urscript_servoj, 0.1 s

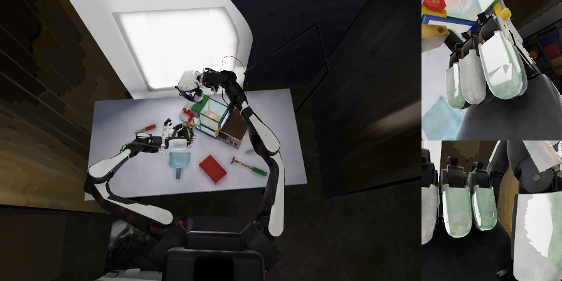R joints 15 -115 127 40 -55 -112, 528 108 322, -58 32 -75, -48 -88 -1, 0, tips 45 89 68, 48 64 72, 24 79 11, 36 79 -5, 51 78 -21. L joints 40 -51 69 72 -60 98, 458 143 169, 75 -29 -59, -37 -93 -1, 41, tips 20 -109 69, 21 -40 72, 16 -78 7, 32 -76 -5, 50 -74 -17. Camera 6 18 1191, 35 0 -94, 1 -100 1
servoj([0.2682, -2.0155, 2.2109, 0.7015, -0.9618, -1.9599]) # right
rq_move(255) # right
set_thumb([0.045, 0.089, 0.068]) # right
set_index([0.048, 0.064, 0.072]) # right
set_middle([0.024, 0.079, 0.011]) # right
set_ring([0.036, 0.079, -0.005]) # right
set_little([0.051, 0.078, -0.021]) # right
servoj([0.6918, -0.8855, 1.2080, 1.2640, -1.0416, 1.7054]) # left
rq_move(148) # left
set_thumb([0.020, -0.109, 0.069]) # left
set_index([0.021, -0.040, 0.072]) # left
set_middle([0.016, -0.078, 0.007]) # left
set_ring([0.032, -0.076, -0.005]) # left
set_little([0.050, -0.074, -0.017]) # left

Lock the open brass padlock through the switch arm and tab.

set_index([0.048, 0.063, 0.073]) # right
servoj([0.6711, -0.9059, 1.2434, 1.2799, -1.0463, 1.6852]) # left
rq_move(255) # left
